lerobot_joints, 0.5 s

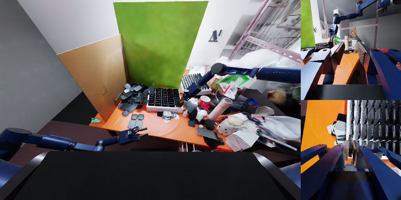R joints -10 33 -76 127 60 -66, 515 -264 144, 0 43 -90, 100 -8 -3, 7. L joints 67 63 -85 -39 -61 9, 253 35 122, 18 -96 23, -98 -19 0, 30. Torso joints 18. Base. Camera 21 -1 682, 68 1 -73, 1 -100 0
{"right_j1.pos": -10.3, "right_j2.pos": 33.2, "right_j3.pos": -75.8, "right_j4.pos": 127.0, "right_j5.pos": 60.2, "right_j6.pos": -65.7, "right_grip.pos": 10, "left_j1.pos": 67.3, "left_j2.pos": 62.8, "left_j3.pos": -84.8, "left_j4.pos": -39.2, "left_j5.pos": -61.2, "left_j6.pos": 9.2, "left_grip.pos": 39, "t1.pos": 18.4, "forward.pos": 0.0, "left.pos": 0.0, "turn_left.pos": 0.0}

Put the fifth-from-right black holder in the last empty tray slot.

{"right_j1.pos": -10.8, "right_j2.pos": 34.0, "right_j3.pos": -74.8, "right_j4.pos": 127.1, "right_j5.pos": 59.9, "right_j6.pos": -66.2, "right_grip.pos": 0, "left_j1.pos": 67.3, "left_j2.pos": 62.8, "left_j3.pos": -84.8, "left_j4.pos": -39.2, "left_j5.pos": -61.2, "left_j6.pos": 9.2, "left_grip.pos": 40, "t1.pos": 18.4, "forward.pos": 0.0, "left.pos": 0.0, "turn_left.pos": 0.1}
